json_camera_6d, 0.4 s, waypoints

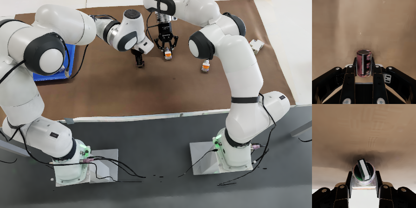R 67 -290 1190, 13 93 34, 99 -15 5, 38. L -91 -228 1169, 2 43 90, 11 90 -43, 29. Camera 967, -2 -43 -90
{"right": {"position": [0.067, -0.290, 1.190], "rotation": [-0.100, -0.327, 0.940, 0.987, -0.152, 0.052], "gripper": 0.038}, "left": {"position": [-0.091, -0.228, 1.169], "rotation": [0.994, -0.105, 0.031, 0.108, 0.896, -0.432], "gripper": 0.029}}

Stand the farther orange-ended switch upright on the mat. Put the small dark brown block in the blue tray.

{"right": {"position": [0.069, -0.288, 1.188], "rotation": [-0.099, -0.318, 0.943, 0.987, -0.152, 0.053], "gripper": 0.000}, "left": {"position": [-0.092, -0.227, 1.166], "rotation": [0.994, -0.106, 0.030, 0.108, 0.895, -0.432], "gripper": 0.000}}
